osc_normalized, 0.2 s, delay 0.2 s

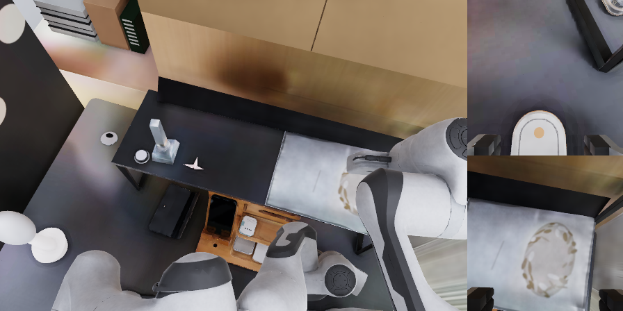R 330 -313 433, 23 -1 -97, -2 -100 0, 78. L 199 -279 47, 31 -16 -94, -44 -90 1, 62. Camera 8 6 1133, 43 2 -90, 8 -100 1

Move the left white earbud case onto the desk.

[0.000, 0.000, 0.000, 0.000, 0.000, 0.000, -1.00, 0.039, 0.217, 0.110, -0.017, -0.059, 0.079, -0.58]
